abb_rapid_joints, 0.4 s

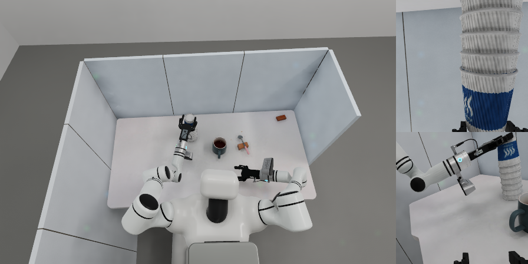R joints 17 119 -36 -44 -124 -102 70, 288 -139 82, 26 88 -40, 89 -38 -25, 62. L joints -55 -122 38 -28 27 81 -174, 555 104 225, 95 -25 19, 26 97 0, 62. Camera -159 49 1299, 50 1 -86, -2 -100 -2
T_ROB_R: MoveAbsJ [16.8,119.4,-36.1,-44.4,-123.9,-102.2,70.4], vmax, fine, tool0;
T_ROB_R: g_MoveTo 62.0;
T_ROB_L: MoveAbsJ [-55.3,-121.5,37.6,-28.4,27.3,80.6,-173.9], vmax, fine, tool0;
T_ROB_L: g_MoveTo 62.0;

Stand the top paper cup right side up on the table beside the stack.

T_ROB_L: MoveAbsJ [-51.7,-124.3,37.3,-20.8,30.0,77.1,-175.3], vmax, fine, tool0;
